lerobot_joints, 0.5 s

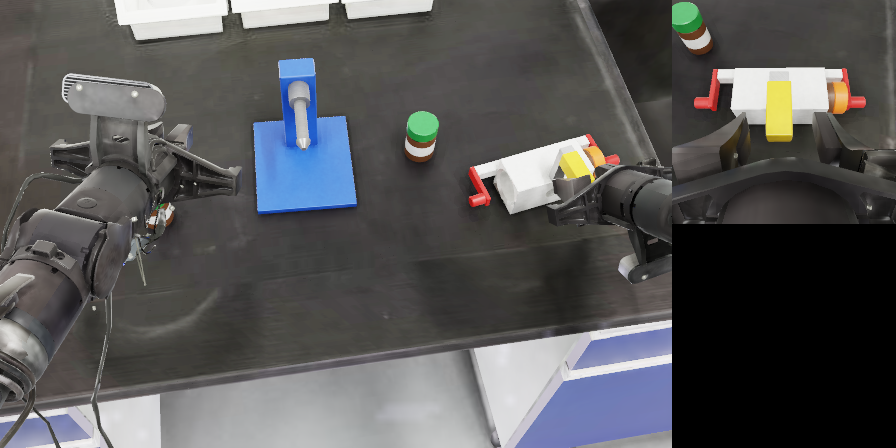R joints -7 108 -57 -83 -14 -109, 477 -310 98, 72 13 -68, 18 -98 1, 49. L joints -19 95 -71 5 10 -5, 478 145 259, 83 -27 -48, 31 95 0, 6. Camera 13 50 819, 52 -7 -85, -14 -99 0
{"right_j1.pos": -7.4, "right_j2.pos": 107.8, "right_j3.pos": -57.4, "right_j4.pos": -83.0, "right_j5.pos": -13.5, "right_j6.pos": -109.1, "right_grip.pos": 55, "left_j1.pos": -19.3, "left_j2.pos": 94.6, "left_j3.pos": -70.9, "left_j4.pos": 4.5, "left_j5.pos": 9.8, "left_j6.pos": -5.3, "left_grip.pos": 7}

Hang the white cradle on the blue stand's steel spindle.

{"right_j1.pos": -7.1, "right_j2.pos": 107.4, "right_j3.pos": -58.3, "right_j4.pos": -87.9, "right_j5.pos": -13.7, "right_j6.pos": -104.1, "right_grip.pos": 0, "left_j1.pos": -19.3, "left_j2.pos": 94.6, "left_j3.pos": -70.9, "left_j4.pos": 4.5, "left_j5.pos": 9.8, "left_j6.pos": -5.3, "left_grip.pos": 7}
